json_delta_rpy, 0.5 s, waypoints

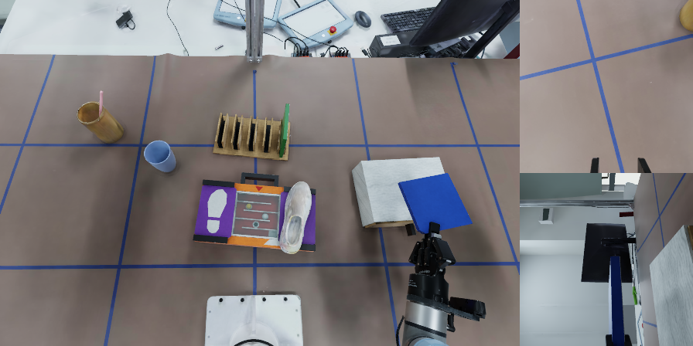R 276 -429 201, 95 -32 0, 0 0 -100, 13. L 437 797 240, 8 -4 -100, -26 -97 2, 42. Camera 191 -3 820, 35 -2 -94, -2 -100 2

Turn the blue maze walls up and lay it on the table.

{"right": {"position": {"x": -1.5, "y": 0.2, "z": 7.4}, "rotation": {"roll": -0.2, "pitch": 0.0, "yaw": -0.1}, "grip": 0.00}, "left": {"position": {"x": 0.0, "y": -0.1, "z": 0.0}, "grip": 0.47}}
